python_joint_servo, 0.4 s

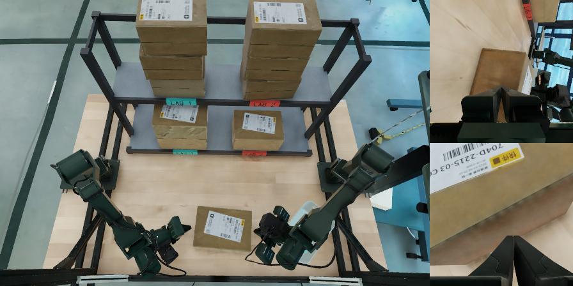R joints 49 105 66 -30 34 75, -224 -126 82, 16 61 -78, 85 -49 -21, 0. L joints -52 111 58 -11 -59 28, -212 114 81, 34 -82 -46, 21 -41 89, 0. Camera -331 45 1028, 43 -2 -90, 0 -100 3
right.servo_j([0.856, 1.838, 1.154, -0.523, 0.593, 1.307])
right.gripper.move(0.000)
left.servo_j([-0.899, 1.943, 1.021, -0.191, -1.037, 0.480])
left.gripper.move(0.000)

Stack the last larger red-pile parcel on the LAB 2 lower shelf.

right.servo_j([0.822, 1.864, 1.181, -0.499, 0.579, 1.271])
left.servo_j([-0.855, 1.976, 1.038, -0.109, -1.013, 0.563])
